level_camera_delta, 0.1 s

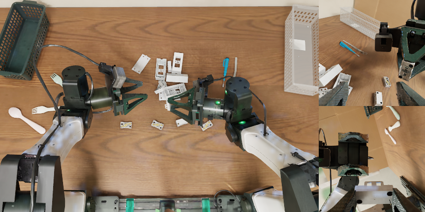R 42 716 255, -97 19 16, 13 94 -30, 36. L -47 706 293, 95 15 26, 30 -32 -90, 50. Camera 899, 1 94 33, 100 -1 0

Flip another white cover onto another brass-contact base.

R522506508520514478494 L503505517503492515494
